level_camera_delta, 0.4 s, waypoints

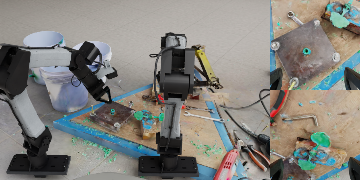R 131 691 984, -4 99 9, 32 10 -94, 86. L -121 699 997, 49 85 21, 46 -5 -89, 84. Camera 835, 0 56 83, 100 0 0

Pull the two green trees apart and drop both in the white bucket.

R487541493490537513499 L568536495505533494495
